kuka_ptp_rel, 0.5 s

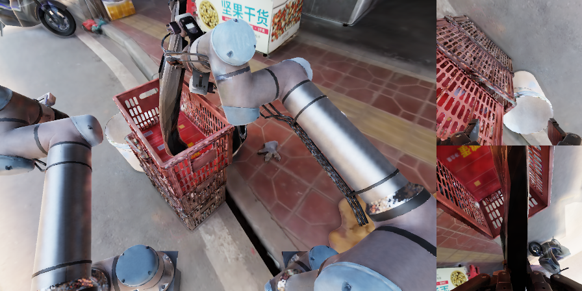R joints 120 -93 81 -135 -85 27, 472 155 808, 70 49 -52, -30 86 42, 19. L joints 108 -115 106 -109 -100 18, 374 513 609, 49 -3 -87, 4 100 -1, 87. Camera -112 32 1137, 63 2 -78, 1 -100 -2

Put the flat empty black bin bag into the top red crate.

R: PTP_REL {A1 0.44, A2 0.69, A3 5.56, A4 -2.75, A5 -0.11, A6 1.87}
R: GRIP(0.0)
